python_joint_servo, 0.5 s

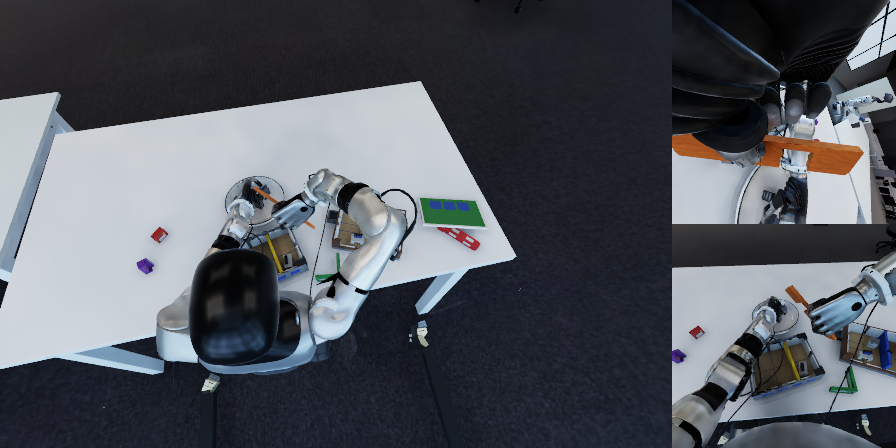R joints -123 -59 132 -4 -82 -10 -61, 301 -61 155, 70 32 -64, 65 -65 38, 7, tips -9 -86 129, -10 -106 128, 0 -81 80, 14 -82 76, 29 -85 72. L joints -48 1 -20 50 18 25 7, 466 24 32, 39 -66 -64, 89 44 10, 31, tips -7 71 134, -10 115 132, 0 80 79, 14 84 74, 31 84 74. Camera -142 -125 831, 50 -6 -87, -14 -99 0
right.servo_j([-2.145, -1.032, 2.307, -0.063, -1.436, -0.167, -1.070])
right.gripper.move(0.007)
right.move_thumb(-0.009, -0.086, 0.129)
right.move_index(-0.010, -0.106, 0.128)
right.move_middle(0.000, -0.081, 0.080)
right.move_ring(0.014, -0.082, 0.076)
right.move_little(0.029, -0.085, 0.072)
left.servo_j([-0.831, 0.015, -0.348, 0.873, 0.312, 0.428, 0.129])
left.gripper.move(0.031)
left.move_thumb(-0.007, 0.071, 0.134)
left.move_index(-0.010, 0.115, 0.132)
left.move_middle(0.000, 0.080, 0.079)
left.move_ring(0.014, 0.084, 0.074)
left.move_little(0.031, 0.084, 0.074)

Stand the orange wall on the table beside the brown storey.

right.servo_j([-2.017, -1.017, 2.255, 0.038, -1.212, -0.441, -1.001])
right.gripper.move(0.000)
right.move_thumb(-0.009, -0.086, 0.130)
right.move_index(-0.010, -0.107, 0.128)
left.gripper.move(0.037)
left.move_index(-0.010, 0.114, 0.132)
